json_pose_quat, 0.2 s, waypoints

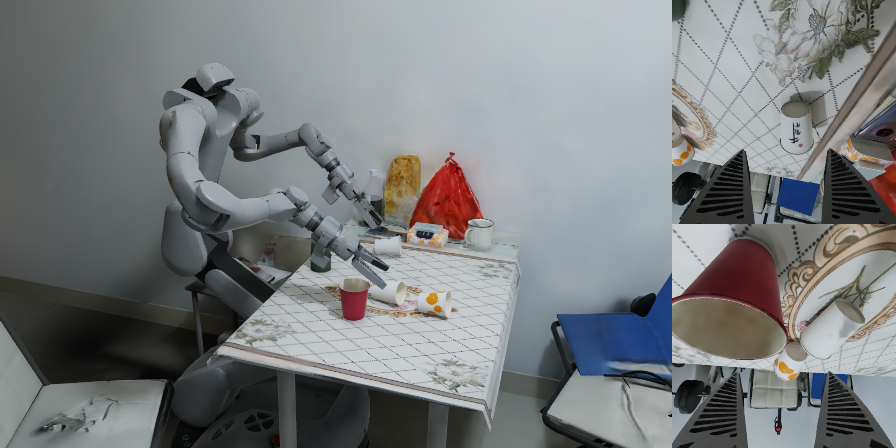R 544 -48 121, 78 16 -60, -20 98 -1, 109. L 398 377 121, 67 -6 -74, -9 98 -16, 102. Camera 958 -1612 868, -32 88 -34, 94 34 0
{"right": {"position": [0.544, -0.048, 0.121], "rotation": [0.444, -0.093, 0.890, 0.042], "gripper": 0.109}, "left": {"position": [0.398, 0.377, 0.121], "rotation": [0.356, -0.071, 0.930, -0.059], "gripper": 0.102}}

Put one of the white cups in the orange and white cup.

{"right": {"position": [0.572, -0.028, 0.122], "rotation": [0.438, -0.077, 0.895, 0.041]}, "left": {"position": [0.436, 0.388, 0.128], "rotation": [0.315, -0.061, 0.946, -0.044]}}
